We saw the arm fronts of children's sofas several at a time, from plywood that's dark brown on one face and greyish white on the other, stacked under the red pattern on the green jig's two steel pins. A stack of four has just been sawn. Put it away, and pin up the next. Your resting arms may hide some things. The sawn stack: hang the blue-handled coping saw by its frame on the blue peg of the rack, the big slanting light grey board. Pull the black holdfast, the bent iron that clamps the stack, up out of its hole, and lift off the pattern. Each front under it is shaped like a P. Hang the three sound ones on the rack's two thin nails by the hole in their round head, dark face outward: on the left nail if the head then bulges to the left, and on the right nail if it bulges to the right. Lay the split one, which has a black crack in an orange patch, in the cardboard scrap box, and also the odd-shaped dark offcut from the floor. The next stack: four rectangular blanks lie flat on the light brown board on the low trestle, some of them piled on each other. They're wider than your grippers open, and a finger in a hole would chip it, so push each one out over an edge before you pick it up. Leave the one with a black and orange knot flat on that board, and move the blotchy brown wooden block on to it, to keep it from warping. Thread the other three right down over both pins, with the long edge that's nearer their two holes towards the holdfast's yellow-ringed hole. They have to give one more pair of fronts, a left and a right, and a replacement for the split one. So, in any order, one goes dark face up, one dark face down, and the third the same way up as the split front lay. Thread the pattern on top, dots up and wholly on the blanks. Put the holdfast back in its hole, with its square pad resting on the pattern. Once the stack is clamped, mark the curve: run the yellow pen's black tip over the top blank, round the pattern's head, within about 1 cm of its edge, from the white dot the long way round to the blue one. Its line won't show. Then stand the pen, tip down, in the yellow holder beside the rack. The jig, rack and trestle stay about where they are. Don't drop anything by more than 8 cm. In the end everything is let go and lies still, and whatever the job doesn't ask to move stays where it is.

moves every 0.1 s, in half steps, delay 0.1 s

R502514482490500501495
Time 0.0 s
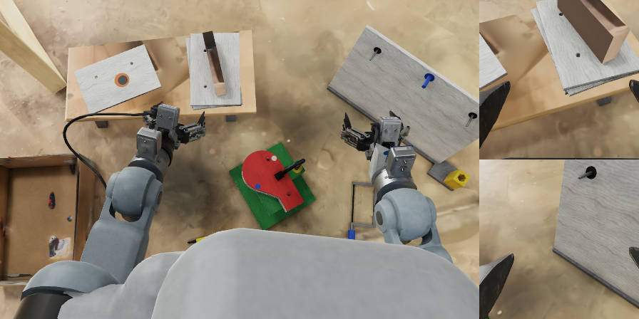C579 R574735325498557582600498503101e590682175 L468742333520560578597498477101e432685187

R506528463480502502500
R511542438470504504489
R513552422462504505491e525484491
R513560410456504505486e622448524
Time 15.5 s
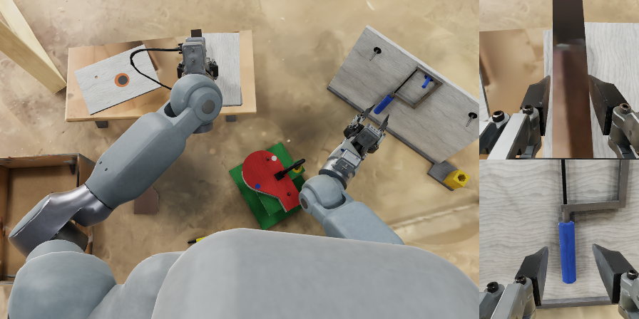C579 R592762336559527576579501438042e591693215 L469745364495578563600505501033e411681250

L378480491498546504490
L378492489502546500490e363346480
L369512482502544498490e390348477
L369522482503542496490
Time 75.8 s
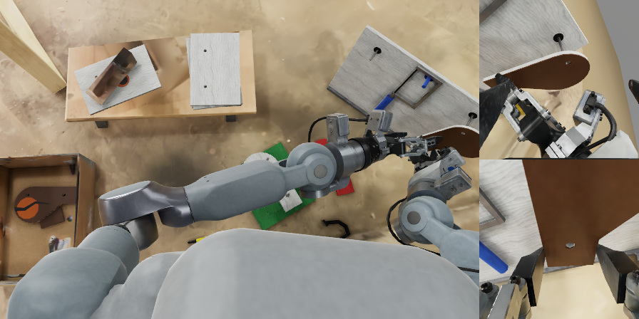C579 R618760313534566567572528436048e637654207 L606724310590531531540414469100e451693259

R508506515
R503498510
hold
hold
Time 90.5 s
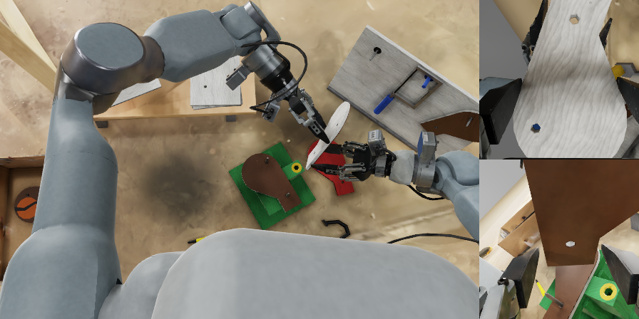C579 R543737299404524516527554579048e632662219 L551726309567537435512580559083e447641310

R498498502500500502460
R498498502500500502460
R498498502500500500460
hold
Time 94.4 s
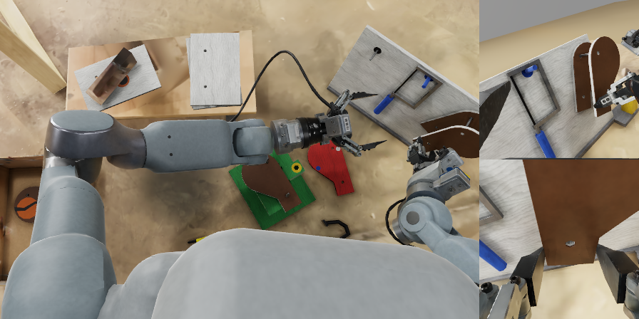C579 R618760312534567567572528436048e630661196 L586723319596509527527499404100e434674285

L553498475422482489500
R498496502 L555498473422482489500
R498496502 L556498477422482489500
Re493506495 L553496475424482489500
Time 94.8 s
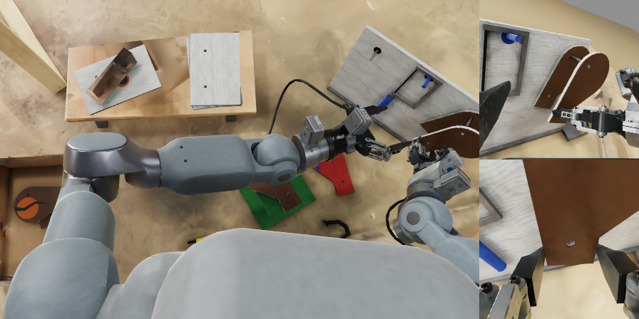C579 R618760313534567567571528436048e630661196 L595724315593519532537450422100e439681278

Re493506495 L550498480424482491500e542544447
R496502500 L542498483437484492500e540538451
L537494488449486492500
L525500491463492494500
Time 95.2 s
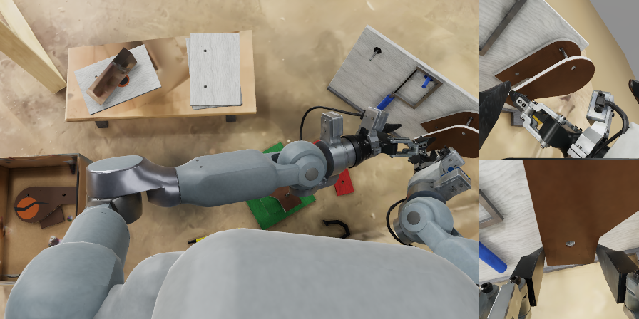C579 R618760313534566567571528436048e629661195 L604724312590529532541419459100e446687270

L517498494475494497500
L506504497488496499500
L505498495
L503500496
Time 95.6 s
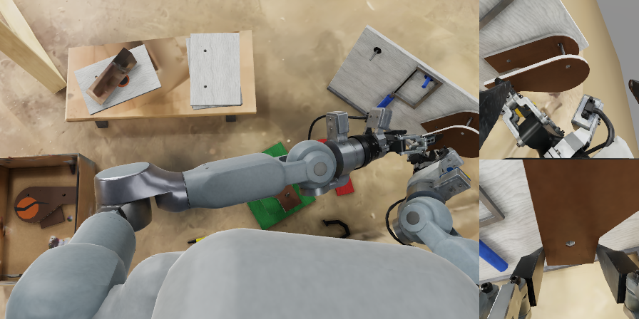C579 R618760313533566567572528436048e629662195 L606724312590531531540414469100e449689268

L504500498
L504498498
L504498498
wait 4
R505500509498502500490
R510502517496504500490
R510500515
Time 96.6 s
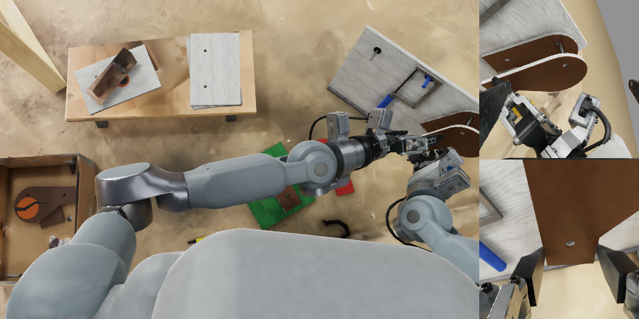C579 R618761314534567566571527435048e629662196 L606724311590531531540414469100e449689268

R505498505
hold
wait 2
R504502502
R507502505
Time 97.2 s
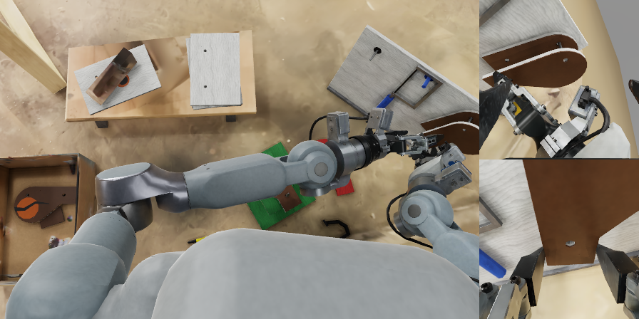C579 R619761315534568565570527434048e628663197 L606724311590531531540414469100e449689268

R509502511
R510502513
R510502515
R510504515
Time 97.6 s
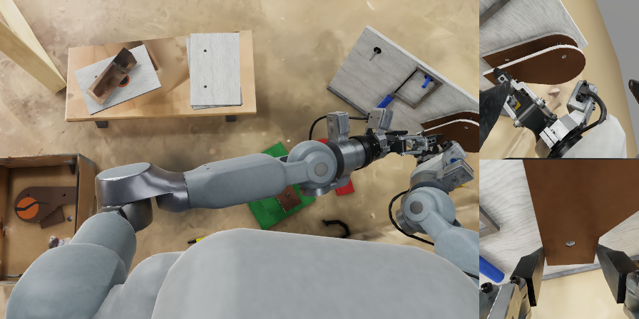C579 R621761317534568565570527434048e628663198 L606724311590531531540414469100e449689268

R512502515
R512502515
R507502511
R503500506
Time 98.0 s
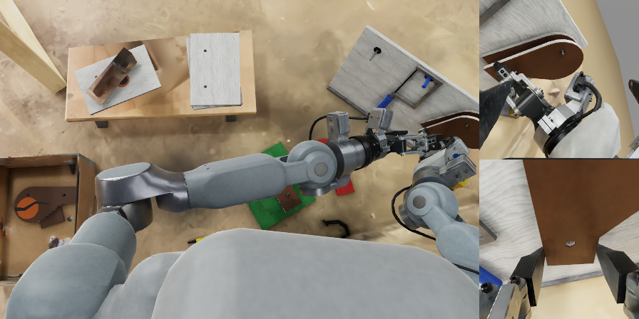C579 R623762319535568565570527434048e628664199 L606724311590531531540414469100e449689268

hold
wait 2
R505500507
R510502515
R507502511
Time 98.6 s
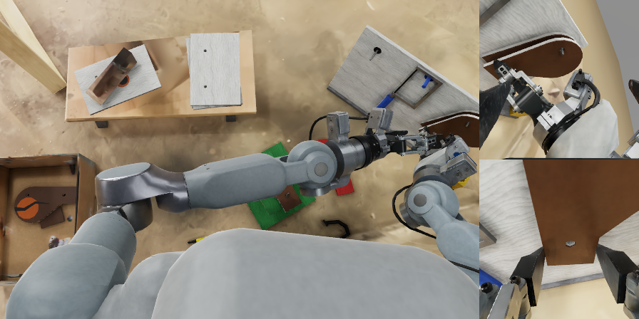C579 R623762320534568565570527434048e628665199 L606724311590531531540414469100e449689268

R505500505
R500500502502500500516
R500498502502500500516
R500498502500500500514
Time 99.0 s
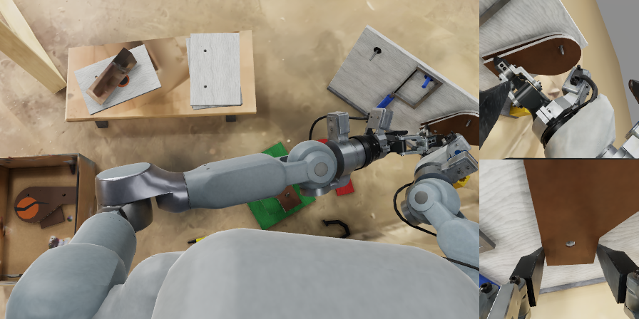C579 R624762321534567566570528435058e628665200 L606724311590531531540414469100e449689268

R502500500500500500505
hold
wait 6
R490484483 L474498499502498504500
R480466466 L448496500503496510500
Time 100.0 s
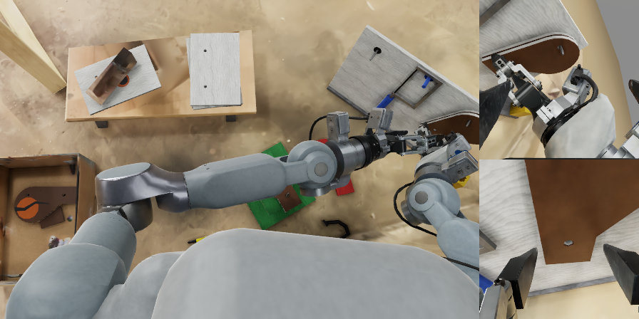C579 R624761320535567566570528434063e629663199 L604724311590532531541414469100e446689267

R457460457498490498500 L412494503506492513500
R440460457498480496500 L393484499508492515500
R416470458495464491506 L379484496508492517500
R396480460490452487506 L377478497508492517500
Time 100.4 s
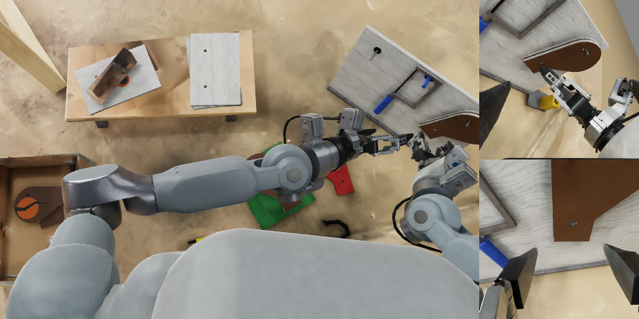C579 R614753312529566569580523445064e633655196 L582724313582542538554422468100e431686265

R380484456488442485509 L377478497508490517500
R372480455490438485506e520460500 L375478499508490519500e409470463
R369482451488438485508e516468502 L377480497506492519500e412466456
R369482451488438485506 L375480499506490517500
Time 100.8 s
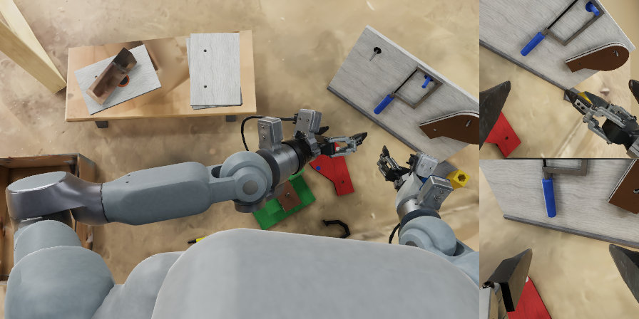C579 R590750303506570571598508483074e638647196 L556722313572551546567433469100e411678260

R371478453490438483509 L373482499508490517500
R372478455490438483506 L373482497508490519500
R370482457488438487512 L383484500508492517500
R370486459488438487510 L397482498506492515500
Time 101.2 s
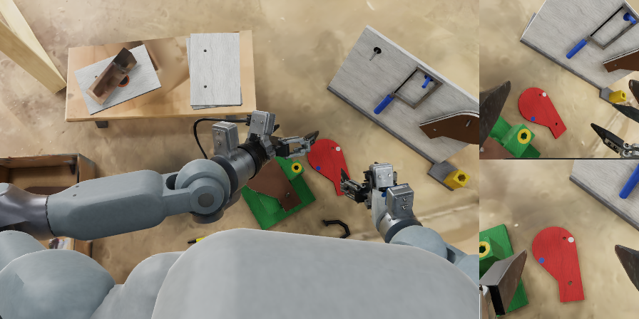C579 R564746293484576563596497529084e639645200 L529720314561558554578445471100e395668254

R371496463489442491511 L423488499503494512500e456460469
R367506468489444495506 L449488498505496507500e471472473
R380518474490450497507 L474496499
R391524479488458499505 L492498499
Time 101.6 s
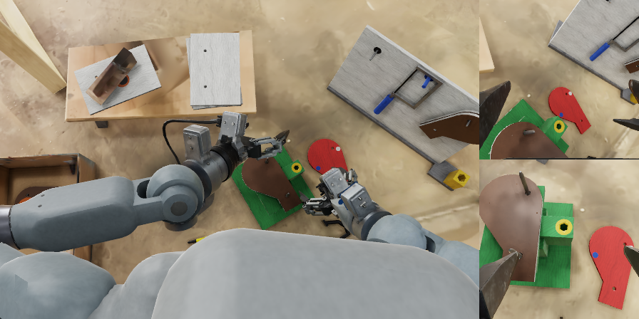C579 R539748286465582545575496566096e637653206 L517719314555560558583451472100e388661249

R422524487490470501505
R447518494494480503500
R478512499498490500500e496508533
R492504499e502500520
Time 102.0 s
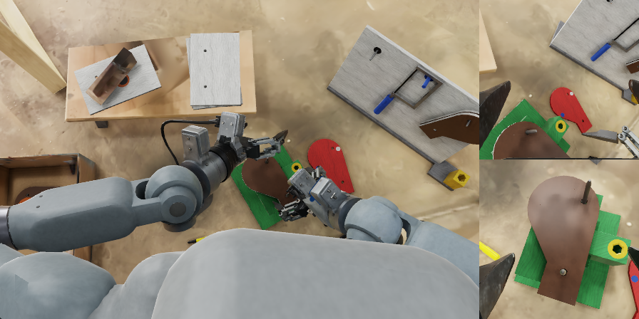C579 R527751284458584535564500577100e633661213 L518719314555560558583451472100e387660249

hold
hold
hold
R489516511
R478532521
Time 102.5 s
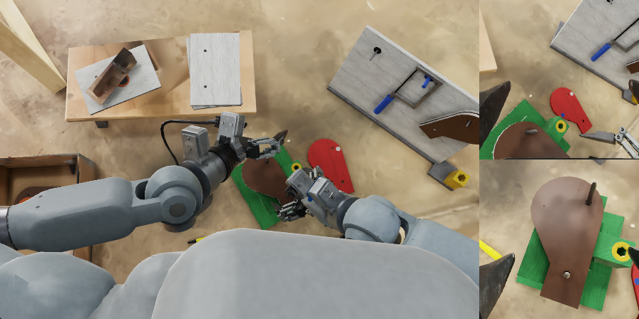C579 R527752285458584535563499577100e632662216 L517719314555560558583451472100e387660249

R468542522
R468546522e473532544
R476536515e483518544
R488524514
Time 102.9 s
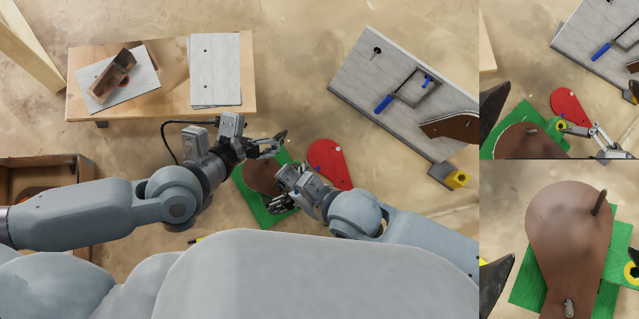C579 R521760289458584535563499577100e628668220 L517719314555560558583451472100e387660249

R493522505
R492520503
R494522499e497500527
R494520499e500498530
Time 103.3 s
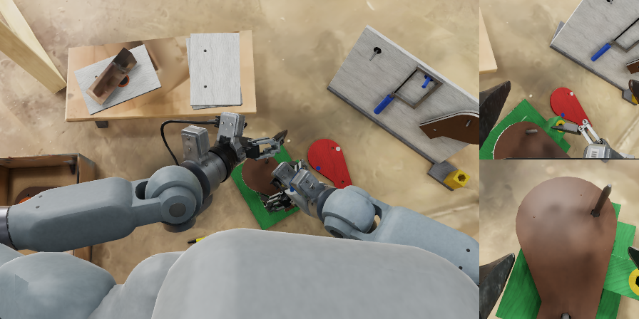C579 R520764290458584535564500577100e626669224 L517719314555560558583451472100e387660249

R498514502
R498506500
R494498501500498500460
R494498499500498500460
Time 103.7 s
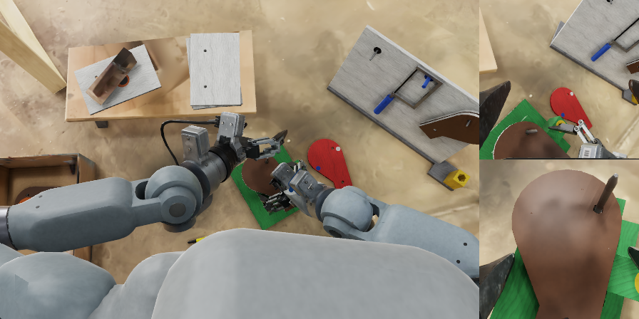C579 R520766290458584534563499578088e626669227 L517719314555560558583451472100e387660249

R494498499500500500460
R498498502500500500460
R498498500500500500460
R498498500500500500460
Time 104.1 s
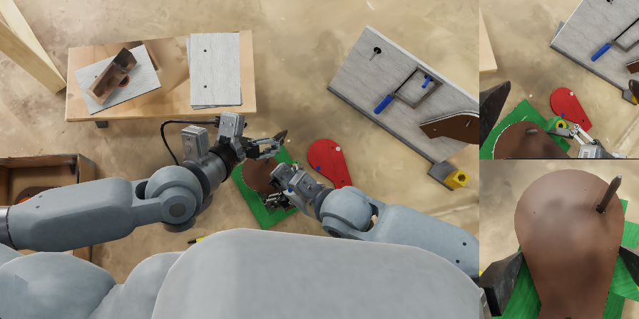C579 R520766290459584534563499578085e626669227 L517719314555560558583451472100e387660249

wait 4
R498482500
R498466500
R498454502
R498452502e519474520
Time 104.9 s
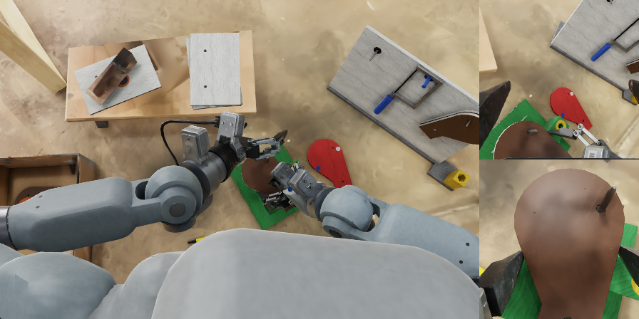C579 R520760290459585534563500577085e628667228 L517719314555560558583451472100e387660249

R498452502e519470526
R498452502
R498456502
R498462502
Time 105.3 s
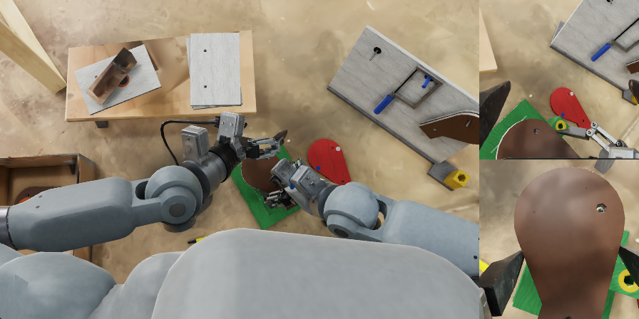C579 R519752290458584534563500578085e630663230 L517719314555560558583451472100e387660249

R504482502e510480519
R508498499e508482517
R510504499
R508504497
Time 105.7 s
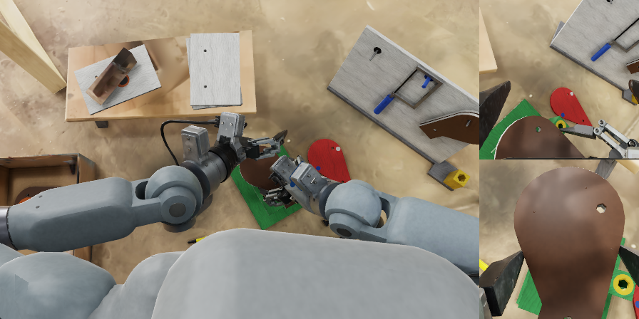C579 R519749290458584535563500578085e631661232 L517719314555560558583451472100e387660249

R506504499
R506504497
R506504497
R504502500
hold
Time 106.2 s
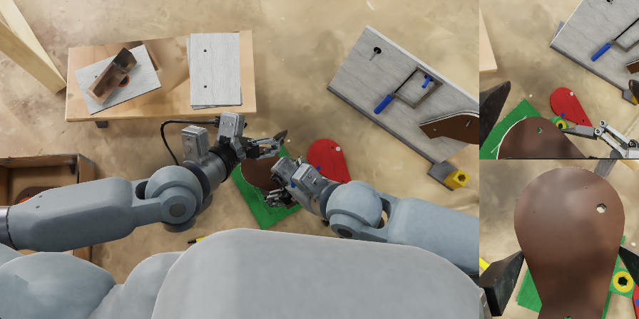C579 R520749290458584535563499578085e631661232 L517719314555560558583451472100e387661249

hold
L518504516497502494500
L538506532494504487500
R520492514505506493490 L562510559492506481500
R538484528512510486490e510480517 L575516574489508477500
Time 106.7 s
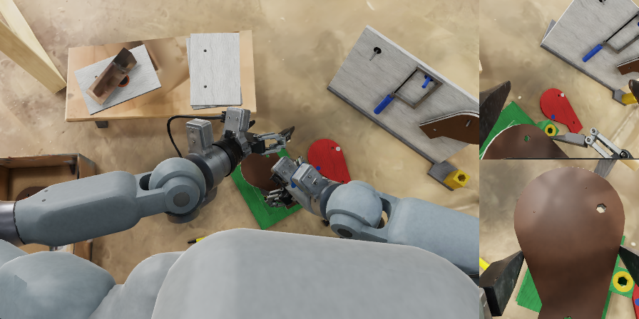C579 R523749292463585538565495576085e632660232 L528720319565557551575440472100e393666253

R560472543522516481490e512478515 L581520589491508473500
R577466557529520474490 L584524593488508471500e573556534
R588468562533522474490 L584526593487508473500e585558534
R590472566535522474490 L584526595486506471500
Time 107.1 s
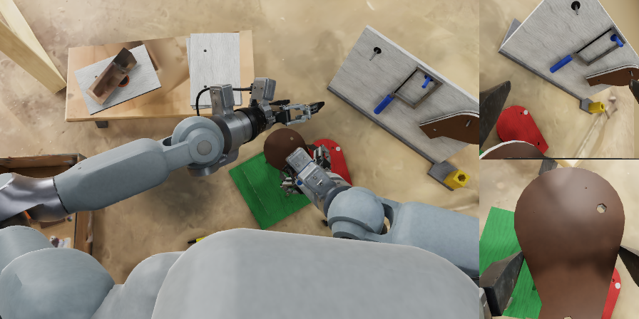C579 R537743304482580558571470563085e633658233 L545723333578546542560425472100e405674260

R597484567537522475490e502496504 L575524588489506475500
R597492571538520477490e499498508 L566526581489506479500
R599506569538516479490 L546520561492504485500
R601512572540516481490 L530518545495502491500e551514518
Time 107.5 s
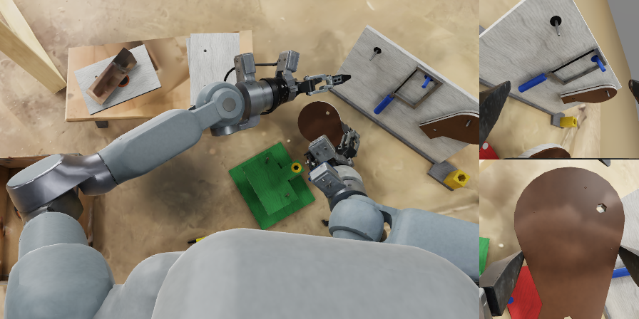C579 R558739319504560580572443539085e632660232 L560726347587535534544414475100e420680268

R593522573544516481490 L513510525e527510505
R584522582550516482490 L503502512
R564526583553514486490
R552526584555512485490
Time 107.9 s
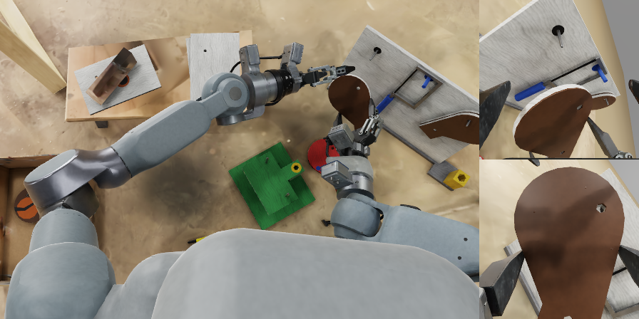C579 R573741337518525595568427506085e624668234 L562727349588534534543413476100e425682270

R529526573549510488490
R518524564543508489490e395580517
R512518547531506492490e412562505
R520518530520508496490
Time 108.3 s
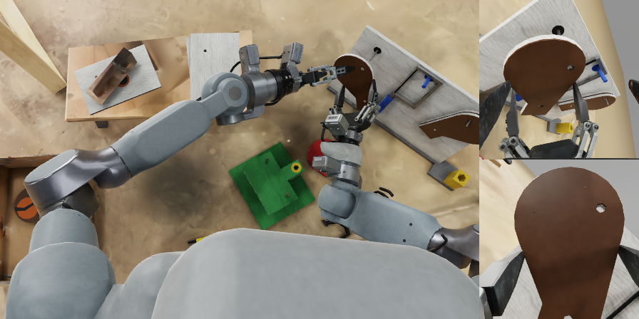C579 R575744350523493597564425480085e608682239 L562727350588534534543413476100e425682270

R514510514510504497490
R505504505
hold
hold
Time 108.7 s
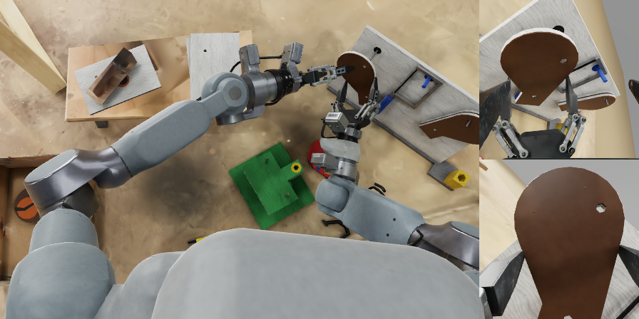C579 R577746352524489596562425476085e602685240 L562727350588534534543413476100e425682270

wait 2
R505500505500502500490
R509502511500506502490
R513504510500506502490
R511506509500506502490e486512486
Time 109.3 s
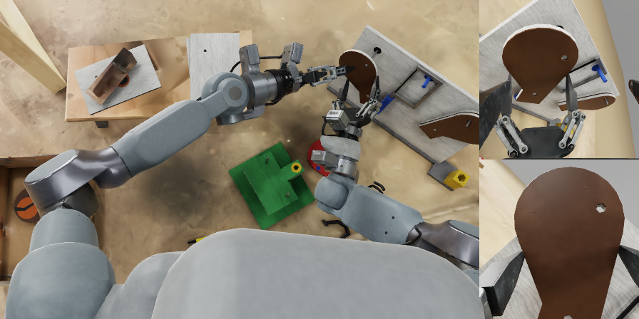C579 R578746353527488596562426474085e601686240 L562727350588534534543413476100e425682270

R511506505e490510483
R504506500
R502504498
hold
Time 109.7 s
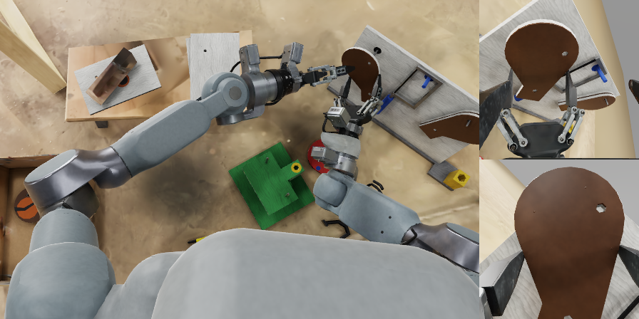C579 R579746354529488595562427472085e599687239 L562727350588534534543413476100e425682270

hold
hold
hold
R496500498498496498490
R492498499498494498490
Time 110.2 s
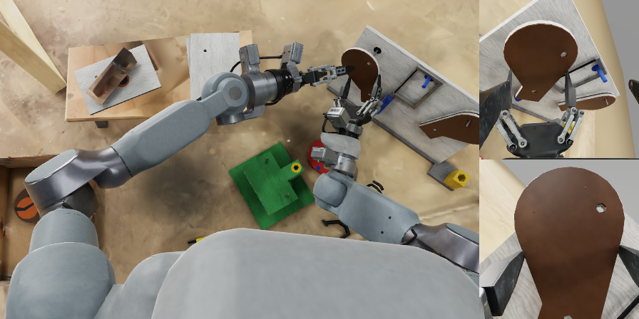C579 R579746354528489595562426473085e599687239 L562727350588534534543413476100e425682270

R496498498
R496500498
hold
hold
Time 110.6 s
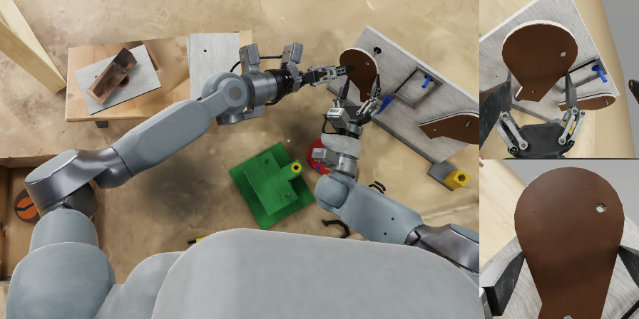C579 R578746354526489596562426475085e600686239 L562727350588534534543413476100e425682270

hold
R502502502
R505504505
R507504511
R508502513
R508502513e491508491
R508502515e489508489
